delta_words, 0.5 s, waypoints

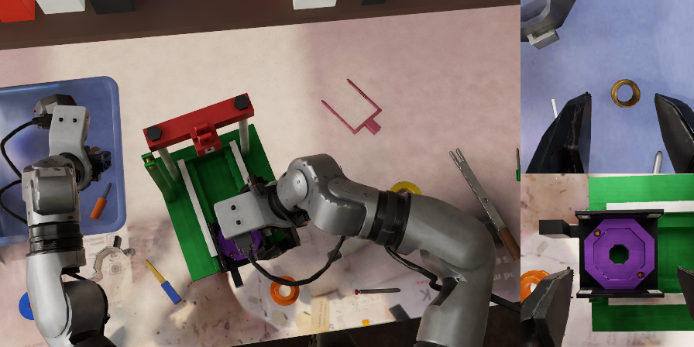R -15 825 152, -45 88 -17, -34 1 94, 74. L -265 879 279, 5 87 49, 100 -3 -7, 45. Camera 899, 0 96 27, 100 0 0

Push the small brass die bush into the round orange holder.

R right 0 open 2 L right 1 up 7 away 4 tipaway 1 tipleft 1 close 1
